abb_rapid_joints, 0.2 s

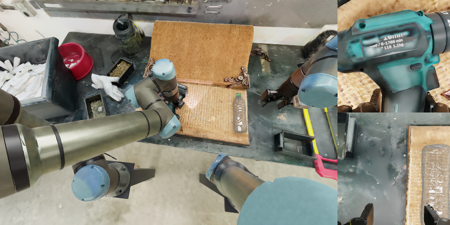R joints 57 -101 123 -110 -92 -29, 378 -397 178, -5 0 -100, 5 100 0, 65. L joints 41 -84 127 -140 -90 -15, 402 43 79, 8 -8 -99, 55 83 -3, 52. Camera 77 1 748, 38 9 -92, 10 -99 -6
T_ROB_R: MoveAbsJ [57.4,-101.4,123.3,-110.1,-92.0,-28.7], vmax, fine, tool0;
T_ROB_R: g_MoveTo 65.0;
T_ROB_L: MoveAbsJ [40.9,-83.7,126.7,-140.0,-90.3,-14.9], vmax, fine, tool0;
T_ROB_L: g_MoveTo 52.4;

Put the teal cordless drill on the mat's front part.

T_ROB_R: g_MoveTo 65.2;
T_ROB_L: MoveAbsJ [40.9,-82.7,127.3,-141.3,-90.3,-15.0], vmax, fine, tool0;
T_ROB_L: g_MoveTo 12.9;
